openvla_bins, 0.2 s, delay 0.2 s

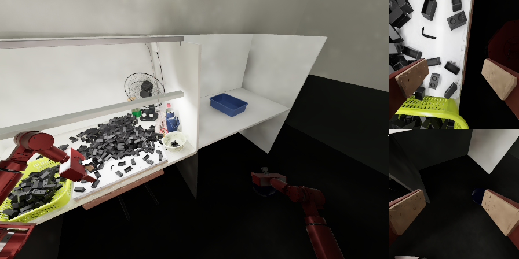R 390 270 803, -2 5 100, 100 -1 2, 74. L -517 222 661, 22 66 72, 58 50 -64, 74. Base. Head 0 38. Camera 677, 0 -79 -61

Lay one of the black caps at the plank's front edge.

128 128 128 128 128 128 255 128 128 128 128 128 128 255 135 124 124 128 128
